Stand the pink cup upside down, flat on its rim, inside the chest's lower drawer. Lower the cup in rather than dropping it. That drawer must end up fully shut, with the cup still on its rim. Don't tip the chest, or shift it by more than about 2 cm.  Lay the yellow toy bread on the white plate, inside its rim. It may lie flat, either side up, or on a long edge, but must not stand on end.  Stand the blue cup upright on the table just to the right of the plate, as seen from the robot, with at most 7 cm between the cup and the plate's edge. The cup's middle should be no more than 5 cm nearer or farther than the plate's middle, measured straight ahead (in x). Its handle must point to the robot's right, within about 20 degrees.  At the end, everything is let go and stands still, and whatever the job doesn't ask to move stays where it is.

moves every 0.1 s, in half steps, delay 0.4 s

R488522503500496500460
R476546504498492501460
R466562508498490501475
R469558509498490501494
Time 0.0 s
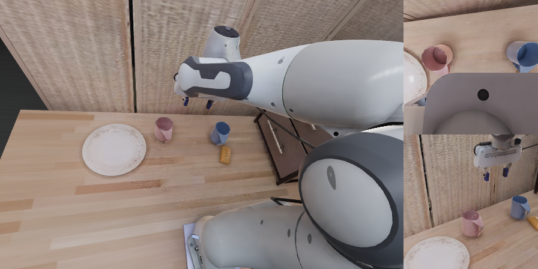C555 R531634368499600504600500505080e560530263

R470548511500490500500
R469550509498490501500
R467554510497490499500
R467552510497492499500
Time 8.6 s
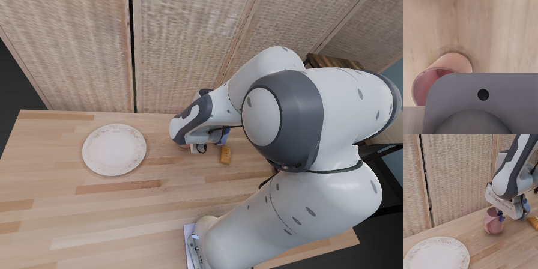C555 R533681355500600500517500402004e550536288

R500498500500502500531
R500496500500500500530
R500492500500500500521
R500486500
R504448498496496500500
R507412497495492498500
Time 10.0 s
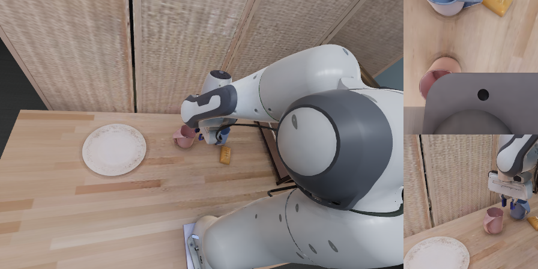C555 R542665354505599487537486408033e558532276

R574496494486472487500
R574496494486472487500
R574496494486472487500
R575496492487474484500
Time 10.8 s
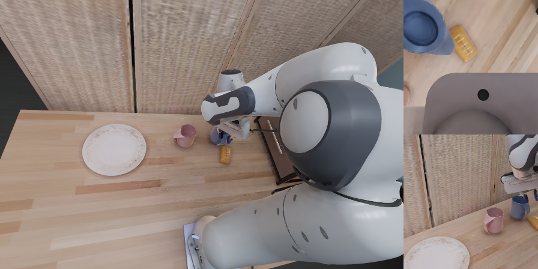C555 R572662351530591471566459438033e561532278

R573496492492472482500
R573496492492470482500
R576496494492470482500
R575496492494470481500
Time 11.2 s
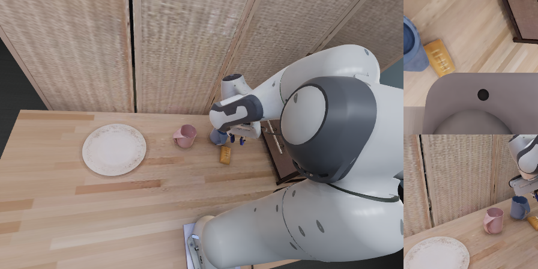C555 R586661349546585472572447456033e562532279

R573496492496470480500
R573496492498470479500
R573496492498470481500
R572494495500468480500
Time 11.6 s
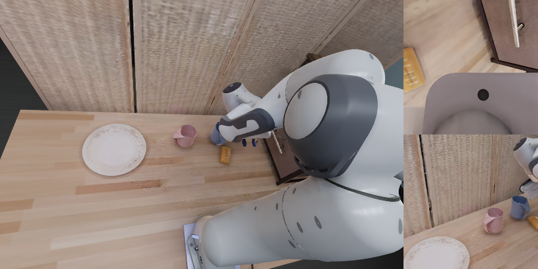C555 R601661348562576479572435476033e564533279

R574496494502468480500
R571496493502468480500
R567502495502470480500
R563506499503472481500
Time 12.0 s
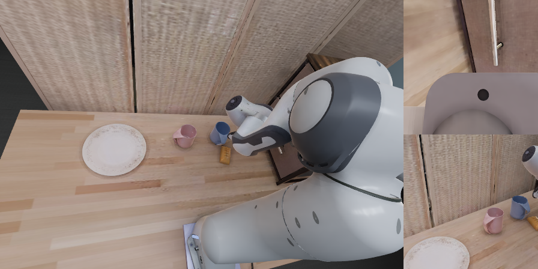C555 R616660347575565492565424494033e566533278

R536508502502484490500
R528514505503494497500
R528514510
R530518504
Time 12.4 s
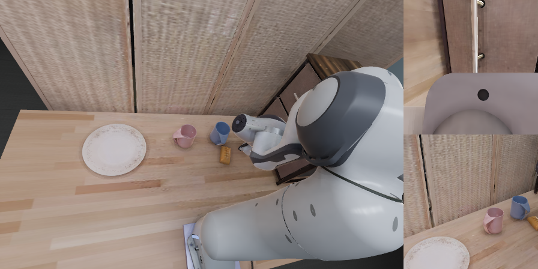C555 R630659346584553510553415507033e569533279

R525514502
R519506505
R520510502
R516508502
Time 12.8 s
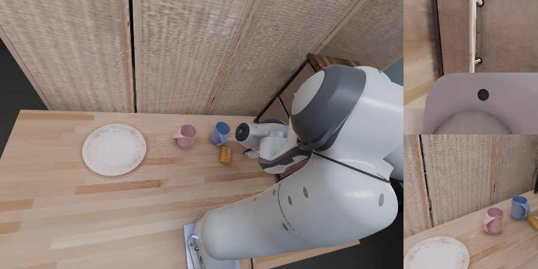C555 R636662347585551514550414509033e569534284

R512506502
R514506503
R517508504
R516508502
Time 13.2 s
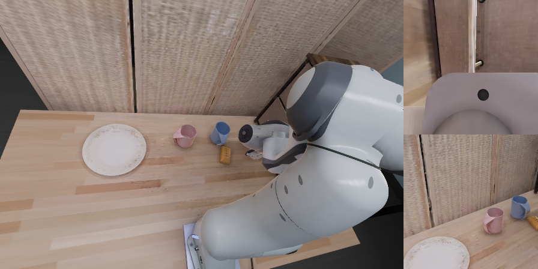C555 R640664347585551514550414509033e570536288

R509504501
R504502500
hold
hold
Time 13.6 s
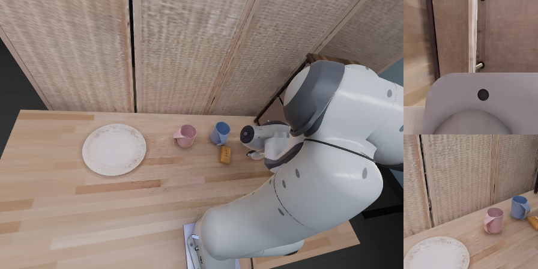C555 R642666348585551514550414508033e570537291

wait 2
R502500499500500500474
R502500499500500500474
R502500499500500500486
hold
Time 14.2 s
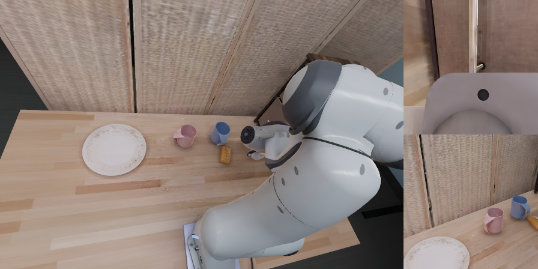C555 R643666348585551515550414508033e571538292

hold
hold
hold
hold
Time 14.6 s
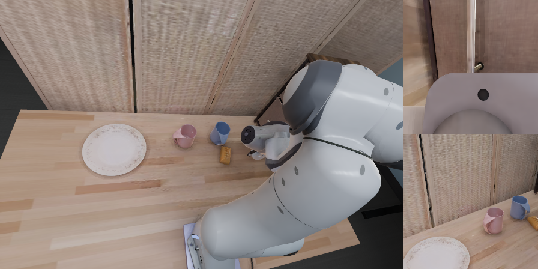C555 R644666348585550515549413508010e571537291

hold
R497502499499500503504
R472502495
R446502491
R422502486
R422502486
R427502488
R429502487
R427502488
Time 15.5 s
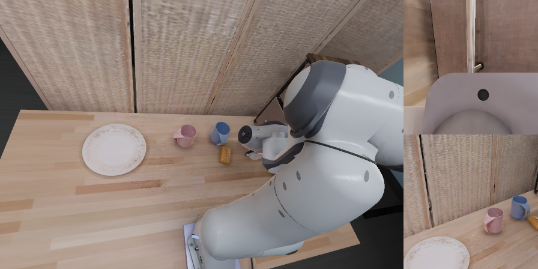C555 R638666347585551515550414508010e570536289

R427502488
R427502488
R427502488
R427502488
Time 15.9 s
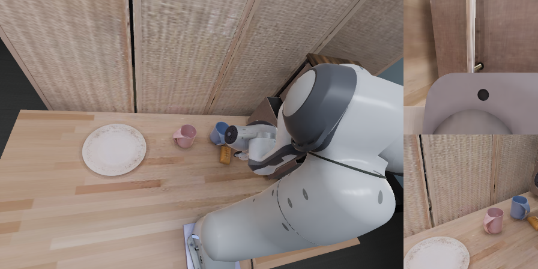C555 R624666345585551515550414508010e567534285

R427502488
R432502488
R441502490
R456502493
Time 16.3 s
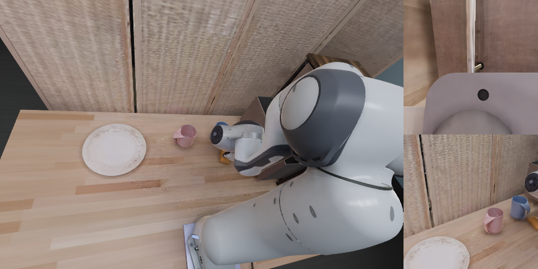C555 R611666343585551514550414508010e563533282

R472502497
R474502496
R474502496
R470502496
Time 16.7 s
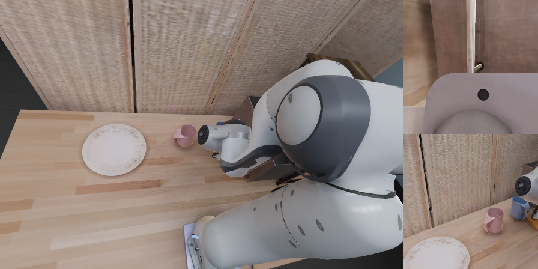C555 R599666341585551514550414508010e561533280

R474502496
R480502498
R480502498
R477502497
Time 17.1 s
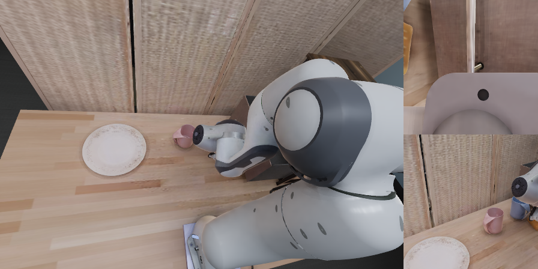C555 R595666340585550514550414508010e559533280

R480502498
R486502497
R491502499
R493502499
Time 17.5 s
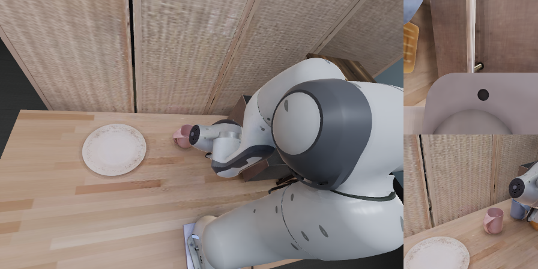C555 R592666339585550514550414508010e558533279

R493502499
R493502499
R493502499
R493502499
R493502499
R491500499499500503536
R491500499499500503536
R492494497498500501524
R490490498500500500506
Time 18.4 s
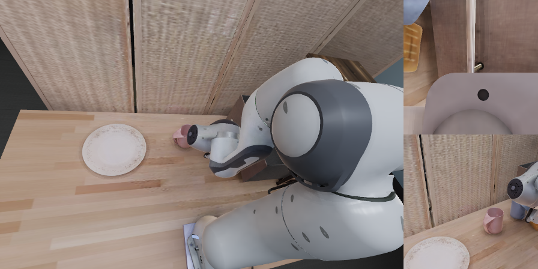C555 R591666339585550514550414508010e558533279

R467480495496498502500
R448470490494494502500
R439470494486484508500
R444476496477476512500
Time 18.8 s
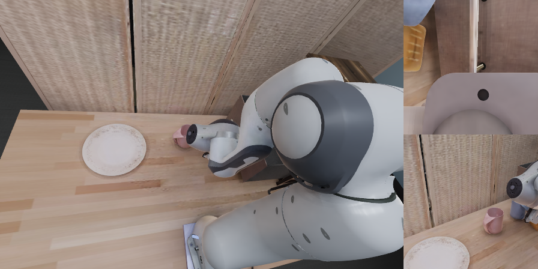C555 R589666339584552514551414509045e558532278

R447486503474476516500
R442488507475476513500
R437494510473474509500
R438496512473474509500
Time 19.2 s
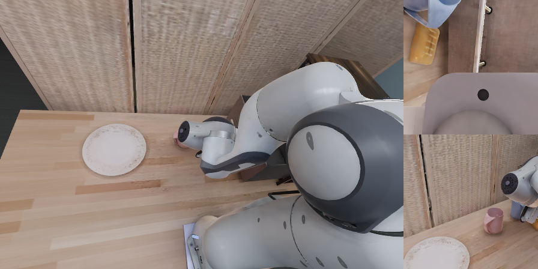C555 R579661339581556518553417520046e559531270

R436498513471476508500
R436500513470476506500
R435502515471476504500
R433506516470476502500
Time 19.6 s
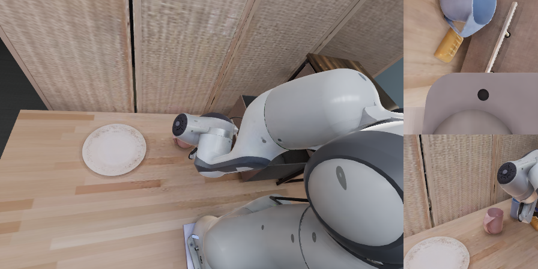C555 R568659340573565521553427542046e561530264

R433508516470476500500
R431510517471476497500
R434512518472478495500
R435514515473478492500
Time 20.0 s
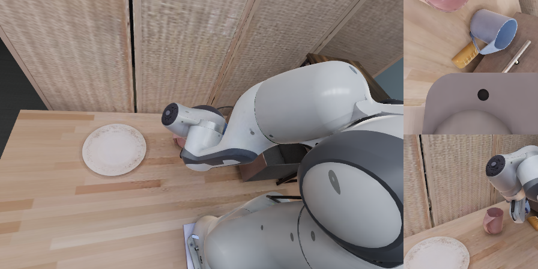C555 R553660343565573519544442569046e558530267

R433516516473478492500
R435518515474478490500
R437520516476480489500
R437524516478480485500
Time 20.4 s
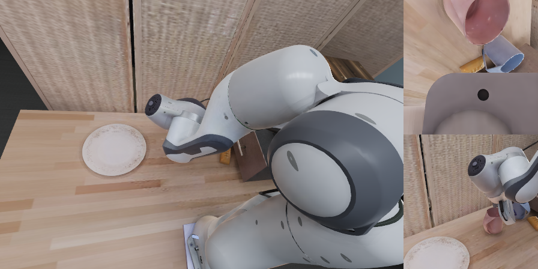C555 R539662346564575515529458586046e551532274

R436528514480480485500
R438530514479478483500
R441532515481478482500
R445532515485480480500
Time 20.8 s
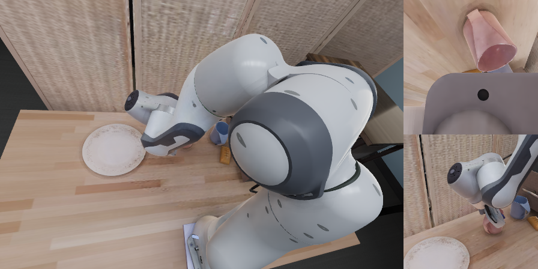C555 R526666349567573513511473596046e541537283

R466520512492488486500
R477520512493488488500
R482520514493486488500
R476528510494486485500
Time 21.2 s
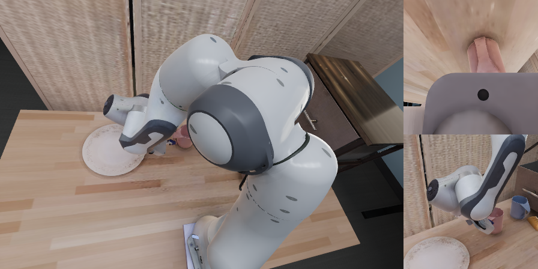C555 R514673352574566515492487599046e530544292

R479522507497490488500
R493512509498490490500
R505510511497490493500
R506516508499492492500
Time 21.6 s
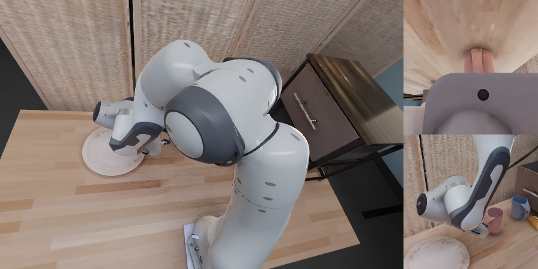C555 R508678354578560519481494598046e523550296

R504516509499494494500
R502512510499494494500
R503510507498492494500
R503512507499492492500
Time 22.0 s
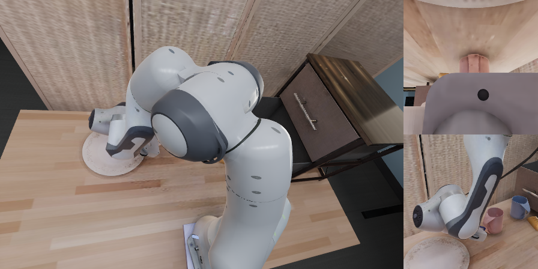C555 R507681355581554523474498596046e518555299

R502508506500496496500
R500502504
R499498503
hold
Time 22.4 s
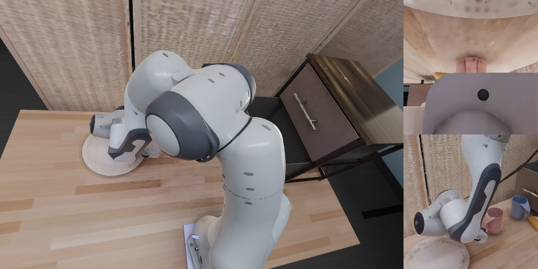C555 R508684356582551527469500595046e516558300

hold
hold
R516510502
R529520503
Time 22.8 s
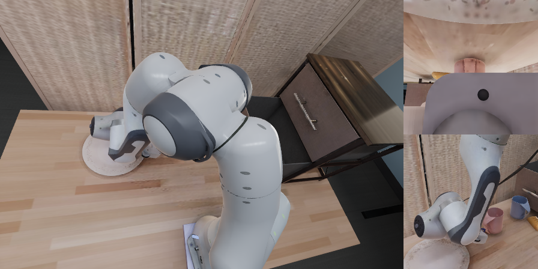C555 R508685357582550528468500595046e516559301

R538524508
R529522511
R515512509
R511510506
R513510505
R516510506
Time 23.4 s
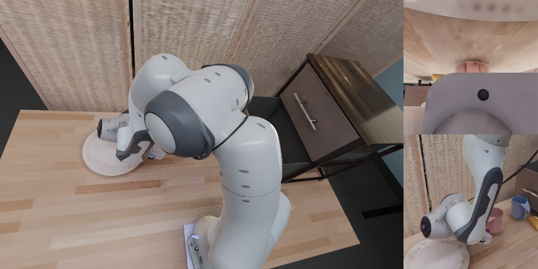C555 R513688358582550527468501595046e516559302

R511508506
R509506505
R511508504
R513512505
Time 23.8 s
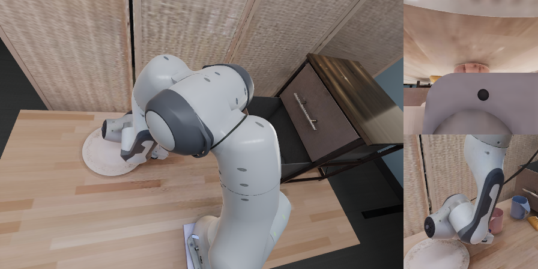C555 R516690359582550527468501595046e516560303

R511510506
R504504505
hold
hold
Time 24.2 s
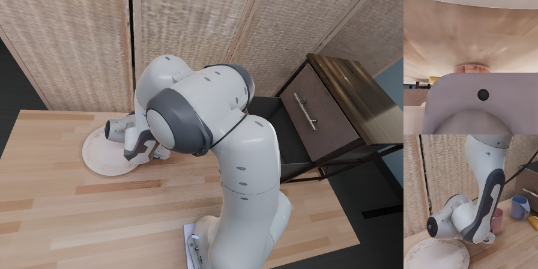C555 R518691359582550527468501595046e517560304

hold
R500500500500500500460
R500502500500500500460
R500502500500500500469
R500500500500500500481
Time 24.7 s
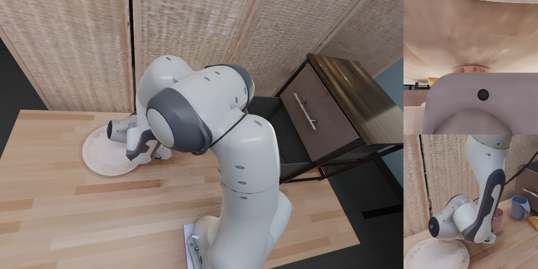C555 R519692360582550527468501595046e517561304

R500500500500500500481
R500500500500500500481
hold
hold
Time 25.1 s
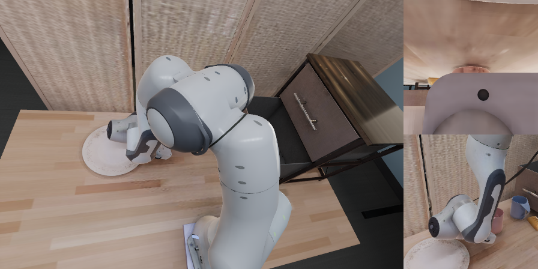C555 R519692360582550528468501595019e518559304

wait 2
R502470499496502511490
R501440497493504520490
R508424494488506533490
R514436487487506536490
R519462483487508536490
R521464482487508536490
R522464480488508538490
R527464477489508540490
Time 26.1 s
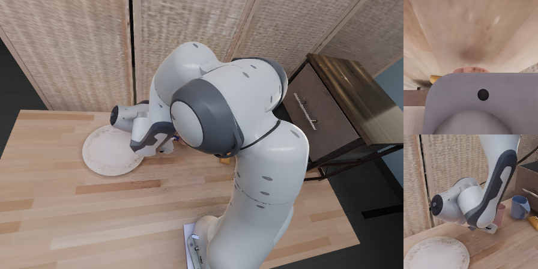C555 R519681360573564523471500596019e528549298

R532472478491508539490
R533476479491508539490
R533480481491508539490
R532480484491508539490
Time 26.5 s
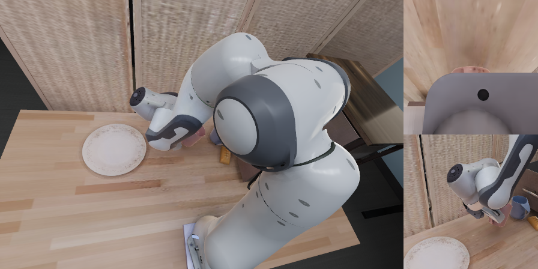C555 R524674357554583513476501597019e541539290

R530482489492508538490
R528484494493510540490
R520488502496510541490
R517488510496508541490
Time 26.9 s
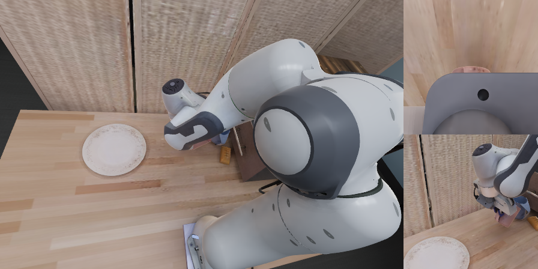C555 R530669354530595505483501598019e552533280

R512494517495508539490
R507498521496510541490
R500508524498510540490
R498518525500510539490
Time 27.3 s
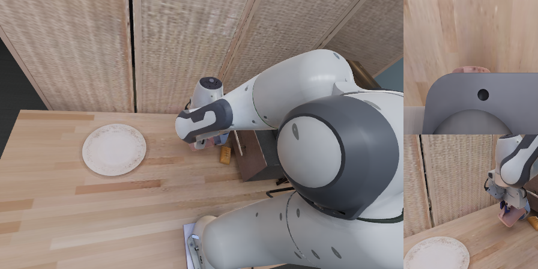C555 R536666353503600499490501599019e557532274

R495530519501510539490
R495534518502510536490
R497524512502506525490
R497518508502502514490
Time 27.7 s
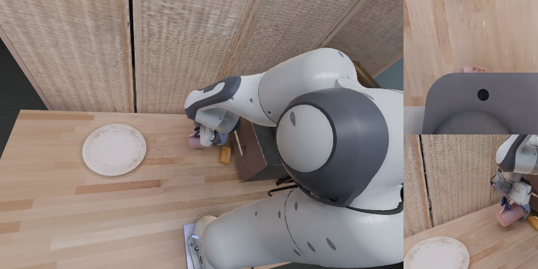C555 R538667357475597498497502600019e558532277

R497514503501502508490
R498518501501502506490
R499518503
R497512503502502506490
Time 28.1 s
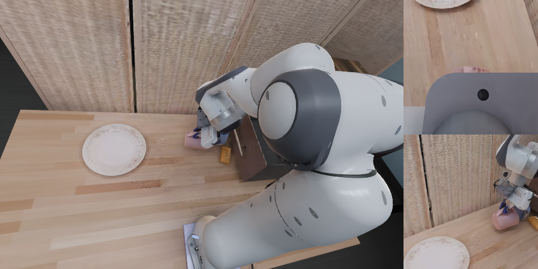C555 R538673360456590500502501600019e556535286

R499512503502502506490
R501514502502502506490
R500510504
R498508501
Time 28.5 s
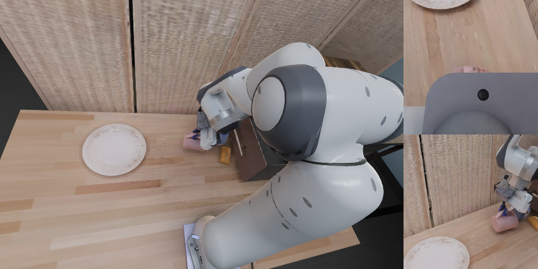C555 R537677360453588500503502600019e555536290

R498506501
R498506501
R498506501
R498506501
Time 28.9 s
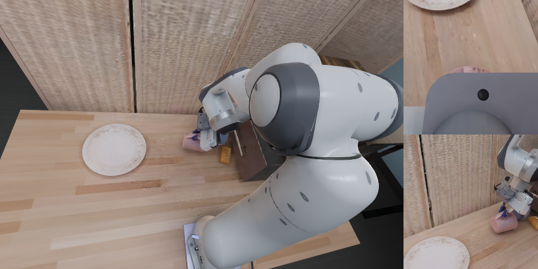C555 R538678360450587501504501600019e555537292

R498506501
R498506501
R498506501
R500506500499500498514
R500506500500500496509
R500506500500500489507
R498500501499500483500
R500500500499500472500
R503498497499500463500
R503498497498500460500
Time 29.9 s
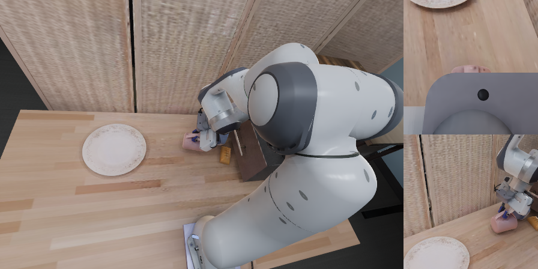C555 R538679360452588501504501600029e554538292

R503496497498500460500
R508496499498502460500
R508498499499502461500
R506498498499500461500
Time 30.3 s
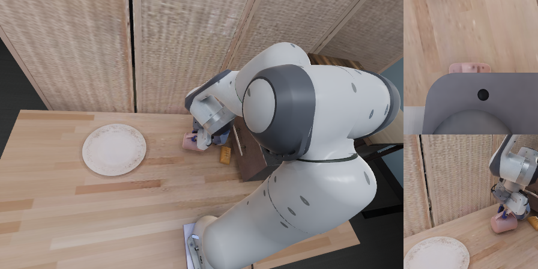C555 R538680361471596500504501600029e551537291

R507498501498500460500
R507498501497500458500
R506496504498500460500
R505496502500502461500
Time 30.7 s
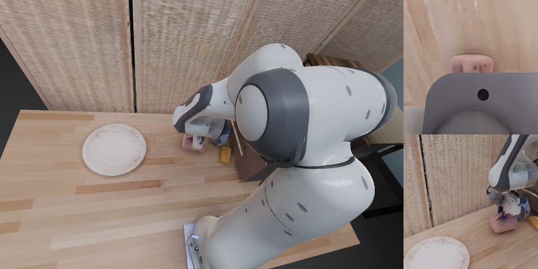C555 R538679360498600499505501600029e548537289

R505496502500502461500
R503498503500500461500
R503498503499500461500
R506498504499500461500
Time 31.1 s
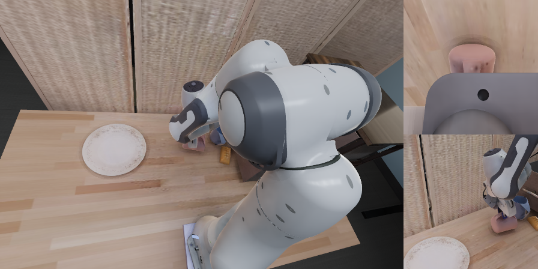C555 R539679360527596497505502600029e542539289

R503496503498500460500
R502494504499500461500
R501496502499500461500
R502496504499500461500
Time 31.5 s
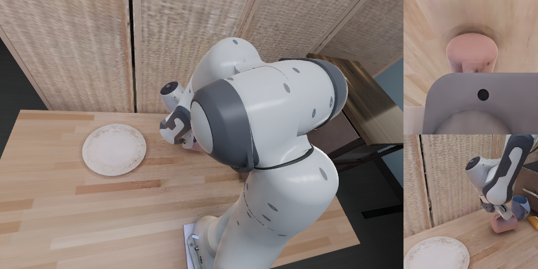C555 R540679360552585496506501600029e532542290

R502496504499500461500
R499496503499500461500
R501496502499500461500
R501496502499500461500
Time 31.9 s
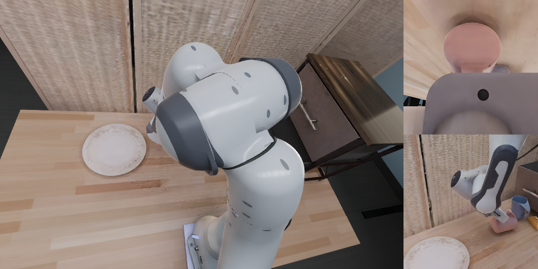C555 R541678360574567495506501600029e521549291

R499496503499500461500
R499494503499500461500
R497494503499500463500
R497496503499500478500
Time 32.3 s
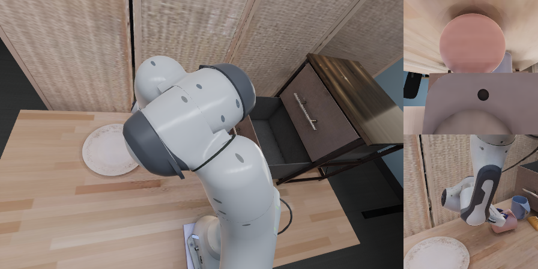C555 R541678360590543494506501600029e509559293

R497498503499500494500
R501494502
R503494501
hold
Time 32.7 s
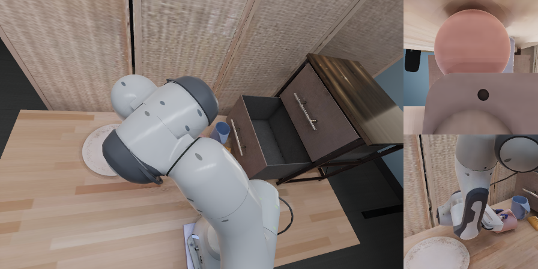C555 R541678360598518494506501600029e500570294

hold
hold
R500498500500500500472
R500498500500500500472
